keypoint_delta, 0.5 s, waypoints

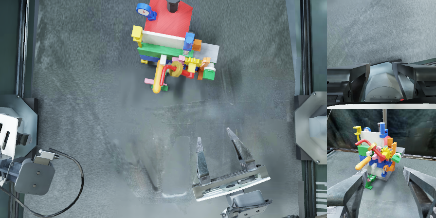R 101 500 -21, -29 5 96, 96 1 29, 57. L -294 499 -47, 0 100 1, -27 1 -96, 33. Camera 719, -1 100 8, 100 1 0

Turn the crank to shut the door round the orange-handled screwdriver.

R504501502495501499503499502 L500500500499500496501500505
